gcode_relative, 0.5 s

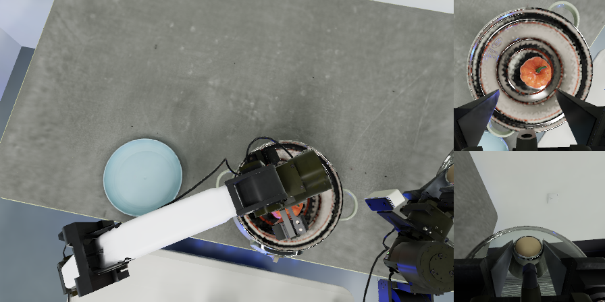R 325 -362 296, 90 -44 -3, -2 -10 99, 45. L 250 -92 173, 13 -21 -97, -85 -52 0, 88. Camera 168 -6 813, 23 5 -97, 19 -98 0

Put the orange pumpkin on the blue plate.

T1 G91 G1 X0.3 Y-1.5 Z-0.5 A-0.6 B-0.1 C0.3 S0.0
T2 G91 G1 X0.1 Y-4.5 Z-0.3
